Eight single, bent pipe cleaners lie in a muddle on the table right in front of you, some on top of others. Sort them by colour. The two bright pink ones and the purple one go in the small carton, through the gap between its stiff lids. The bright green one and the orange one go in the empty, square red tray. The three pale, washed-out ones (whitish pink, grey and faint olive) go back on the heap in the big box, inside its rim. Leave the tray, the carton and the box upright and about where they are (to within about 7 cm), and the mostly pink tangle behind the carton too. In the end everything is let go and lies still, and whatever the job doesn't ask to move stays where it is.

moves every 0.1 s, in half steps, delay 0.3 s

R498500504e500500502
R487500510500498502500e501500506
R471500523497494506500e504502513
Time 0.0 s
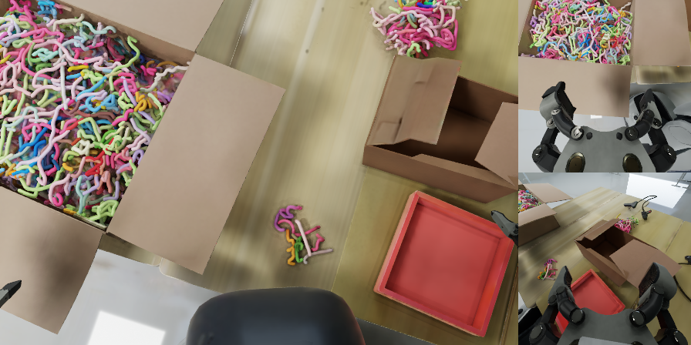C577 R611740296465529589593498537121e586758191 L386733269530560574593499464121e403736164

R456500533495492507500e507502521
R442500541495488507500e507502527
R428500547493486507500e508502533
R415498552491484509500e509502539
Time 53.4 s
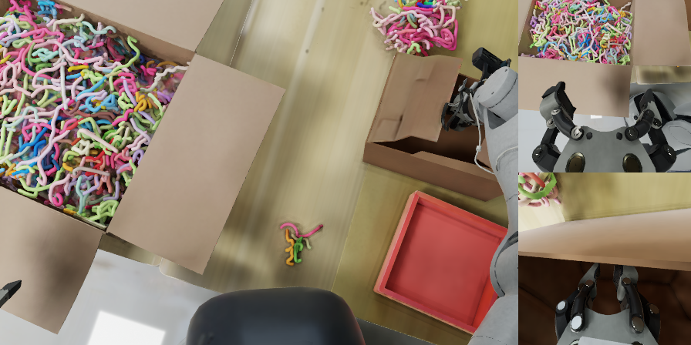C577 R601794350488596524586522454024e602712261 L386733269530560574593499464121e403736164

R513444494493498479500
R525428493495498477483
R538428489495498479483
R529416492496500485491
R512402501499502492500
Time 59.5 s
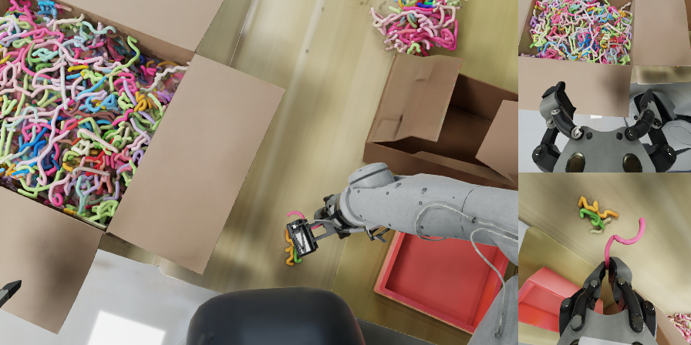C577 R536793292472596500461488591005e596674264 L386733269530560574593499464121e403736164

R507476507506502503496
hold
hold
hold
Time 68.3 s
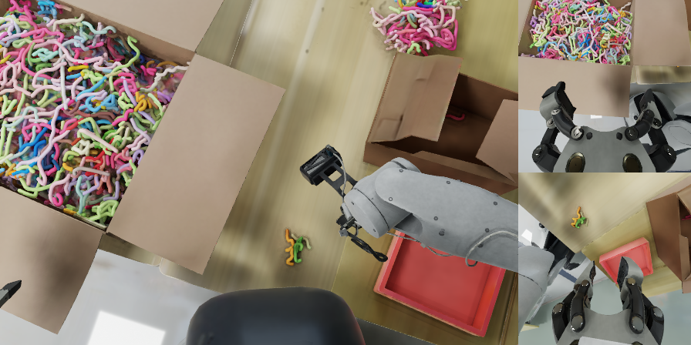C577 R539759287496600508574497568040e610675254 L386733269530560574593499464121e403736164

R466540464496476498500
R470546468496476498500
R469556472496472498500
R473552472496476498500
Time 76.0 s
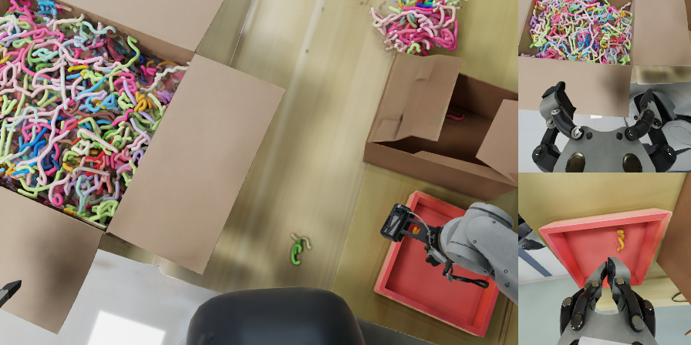C577 R589791274496600505548498587000e631695216 L386733269530560574593499464121e403736164

R509506491
R500502496
hold
hold
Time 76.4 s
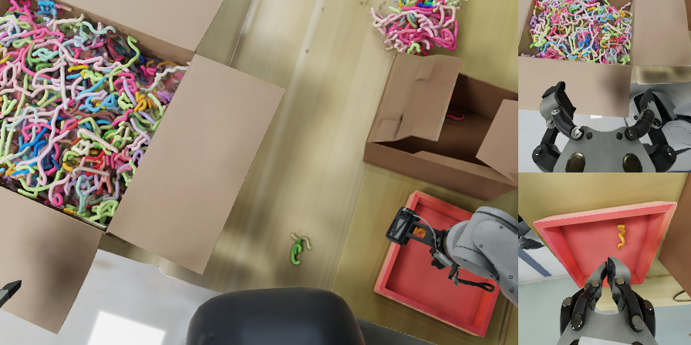C577 R589791275496600505549497587000e631696215 L386733269530560574593499464121e403736164

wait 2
R512522520496498500532
R521540541494496497532
R525544545493496495523
R516554530495496495505
R511566522
R505564507
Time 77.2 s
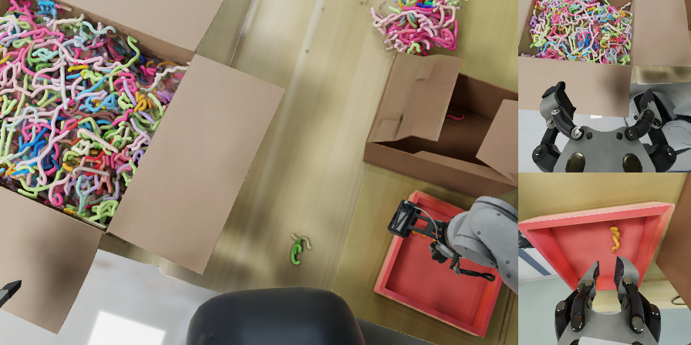C577 R592797281497600502547500588031e630696222 L386733269530560574593499464121e403736164

R502554498
R500540496
R500528498
R500512500498500500469
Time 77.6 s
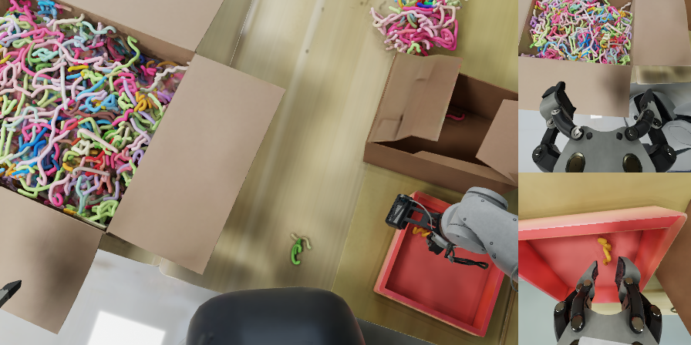C577 R593809284498600502546500589031e627696232 L386733269530560574593499464121e403736164

R500504500498500500469
R500500502500500500482
R500500502500500500492
R500500500500500500493
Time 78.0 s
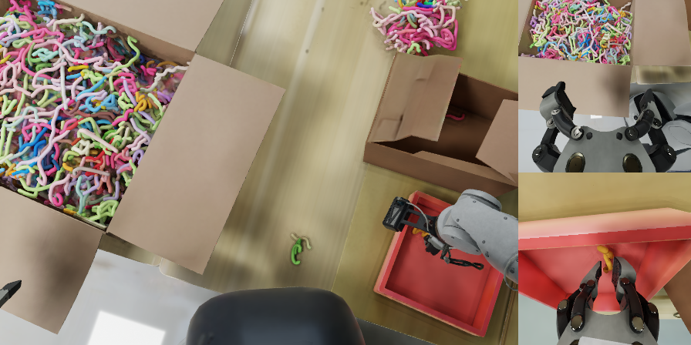C577 R593812283498600500546500589008e626697234 L386733269530560574593499464121e403736164

R500500500500500500493
R500484500
R500468500
R517460496
R534462488
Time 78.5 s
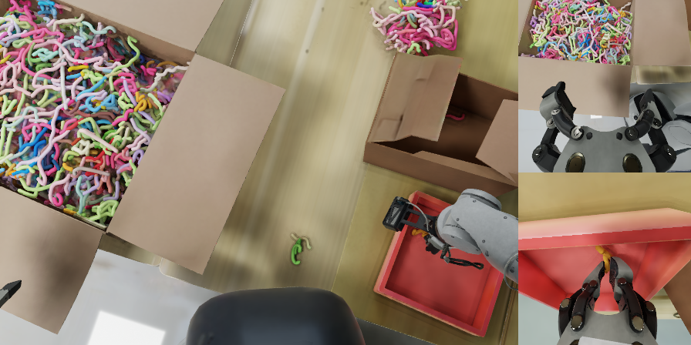C577 R594812283499600500546501589008e626697233 L386733269530560574593499464121e403736164

R527478491
R508492499
hold
hold
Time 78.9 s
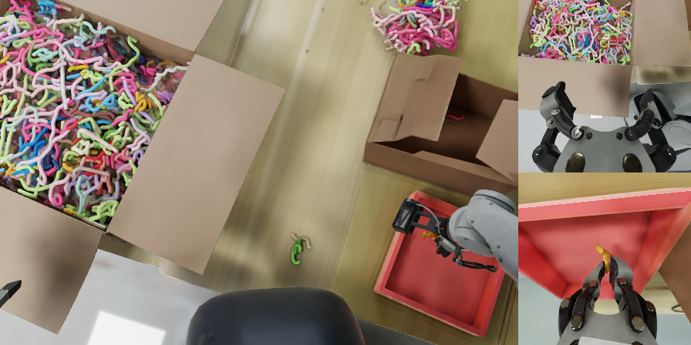C577 R598805281498600500546501589008e628696228 L386733269530560574593499464121e403736164

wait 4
R506526499
R511552495
R509542489498500498518
R503516492498500498518
R500502500500500500514
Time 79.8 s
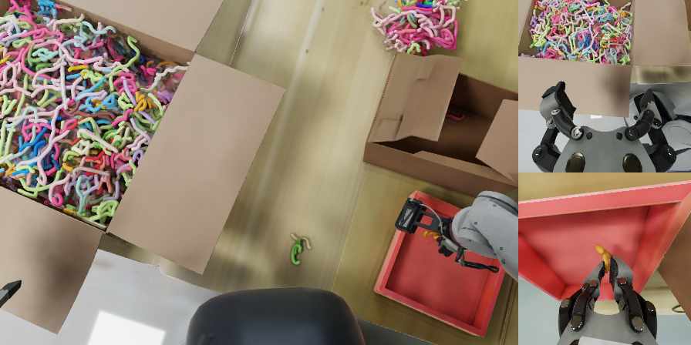C577 R599810281498600501546500589008e628696227 L386733269530560574593499464121e403736164

hold
hold
hold
hold
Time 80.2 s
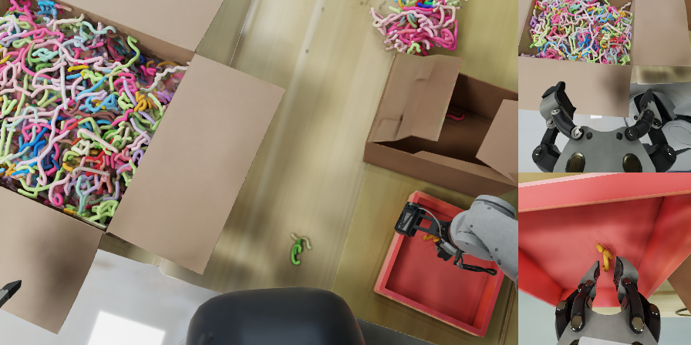C577 R599811280499600501546500589025e628697228 L386733269530560574593499464121e403736164

R500472500
R500440500
R475414507500484502515
R451402508500468502515
R463438509502480502508
R487478508
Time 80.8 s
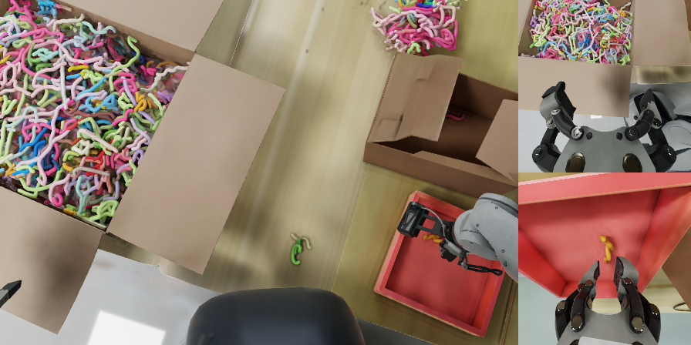C577 R598802279499600498541502591031e629696225 L386733269530560574593499464121e403736164

hold
hold
hold
hold
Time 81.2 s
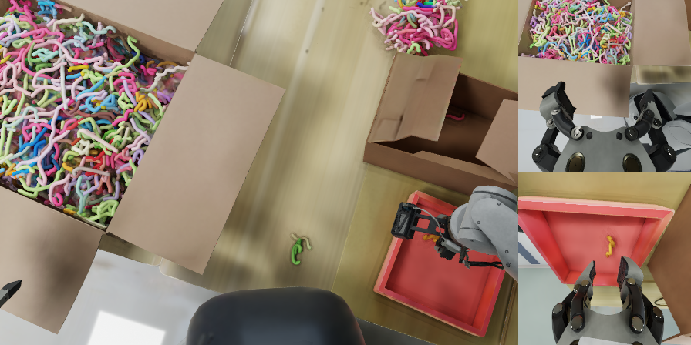C577 R594794281499600499533502594039e629694224 L386733269530560574593499464121e403736164

hold
R494500503500496500500e499498506
R480500514500484498500e493496525
R458502527502470496500e485492553
R433504536503456494500e475488575
R409506537503444494500e460488596
R383510534502436496500e447492606
R364514521500430496500e430498612
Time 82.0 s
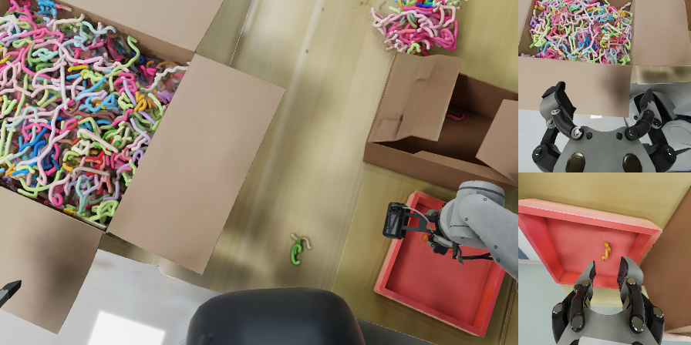C577 R587794285501600500515500599039e626693233 L386733269530560574593499464121e403736164

R346518505498426498500e416502612
R336520488496424500500e404508605
R338520470496426501500e398514592
R344520455496432503500e398516576
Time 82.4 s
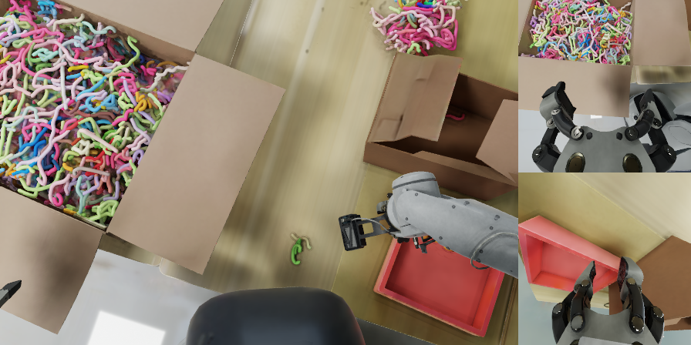C577 R561796291503600502467499594039e614692252 L386733269530560574593499464121e403736164

R362518445496440503500e404518561
R384514445496450503500e416518546
R411510453498462504500e434514530
R445506469498476502500e458508517
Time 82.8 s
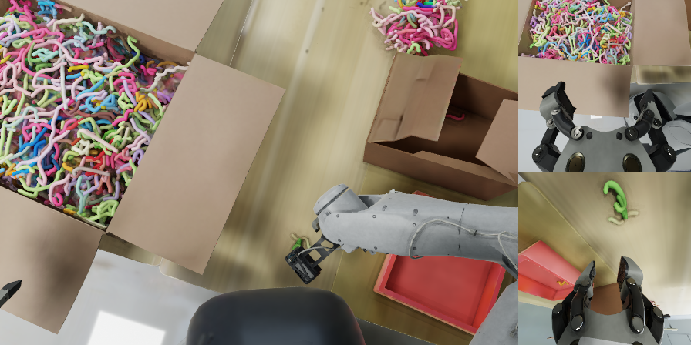C577 R531800284501600501427500568039e596694268 L386733269530560574593499464121e403736164

R478502483498490502500e483504508
R493502495
hold
hold
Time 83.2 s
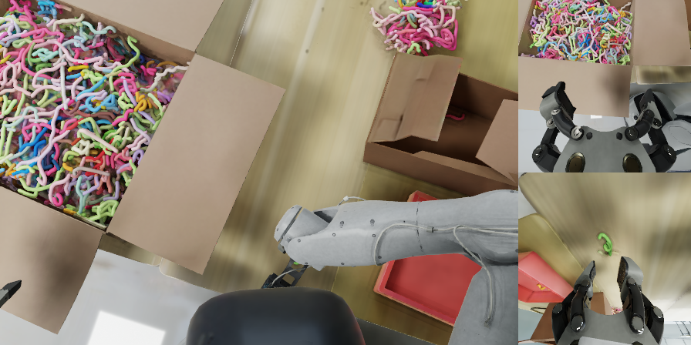C577 R519801278499600499416500553039e586696273 L386733269530560574593499464121e403736164

hold
R500530498
R502560498
R503550494
R501540494e473504509
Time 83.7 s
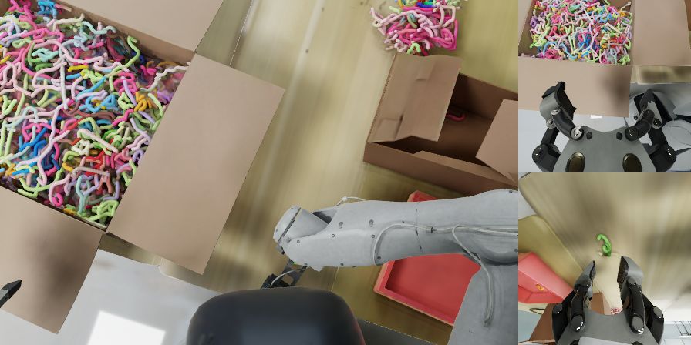C577 R519803278498600500415499553039e585697273 L386733269530560574593499464121e403736164

R498544500e469502510
R503536504
R500524500
R498512498500500498460
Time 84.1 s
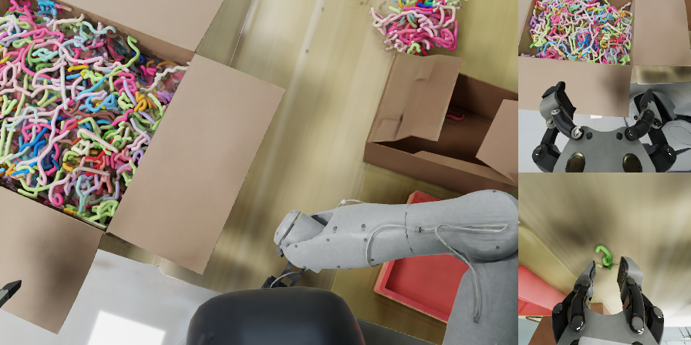C577 R519813277498600499416499554039e582701274 L386733269530560574593499464121e403736164

R500506498500500498460
R500502500500500500475
R500502500500500500483
R500502500500500500483
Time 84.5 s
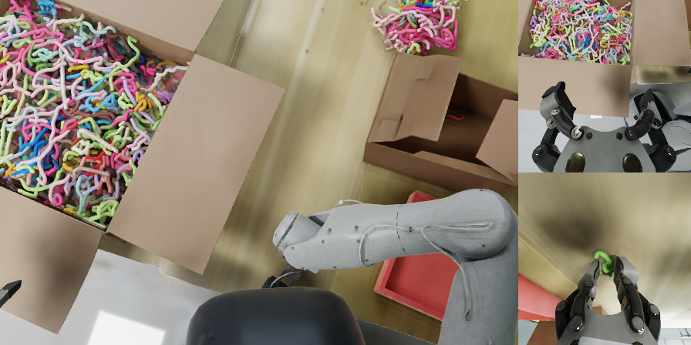C577 R519816277499600499415500553018e580702274 L386733269530560574593499464121e403736164

R500502500500500500483
R500484500
R500464500
R498430504e506438503
R497408506e508416501
R499392510
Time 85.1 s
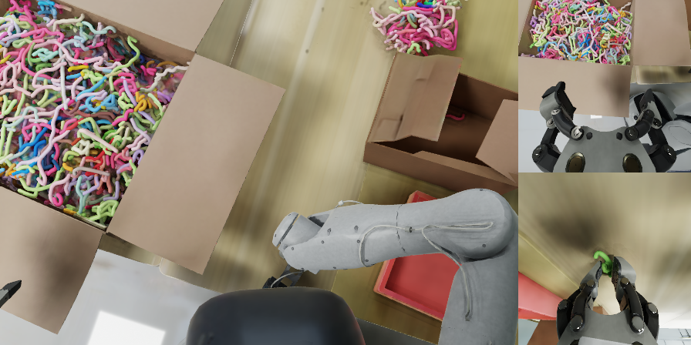C577 R520813277500600498415501553017e580699274 L386733269530560574593499464121e403736164

R501384508
R499428510
R497474510e500474496
Re496488500
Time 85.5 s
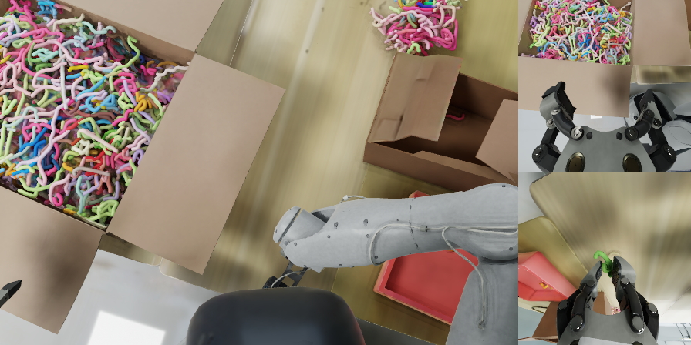C577 R520793276500600498416501554017e582687274 L386733269530560574593499464121e403736164

hold
hold
hold
hold
